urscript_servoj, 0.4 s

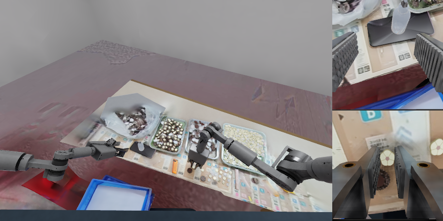R joints -69 96 64 -74 18 83 69, 404 -171 20, 0 0 -100, -48 -88 0, 15. L joints 59 59 -11 -104 6 44 -77, 456 239 146, 52 -38 -77, -58 -81 0, 56. Torso joints 212. Base. Camera 59 -3 870, 68 0 -73, 1 -100 1
servoj([-1.2015, 1.6781, 1.1230, -1.2909, 0.3194, 1.4563, 1.1960]) # right
rq_move(208) # right
servoj([1.0318, 1.0376, -0.1983, -1.8112, 0.1129, 0.7631, -1.3507]) # left
rq_move(76) # left
set_torso([0.212])
set_base([0.000, 0.000, 0.0000])

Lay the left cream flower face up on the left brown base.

servoj([-1.2022, 1.6762, 1.1025, -1.4085, 0.3123, 1.5580, 1.2540]) # right
rq_move(223) # right
rq_move(71) # left
set_base([0.000, 0.000, 0.0006])
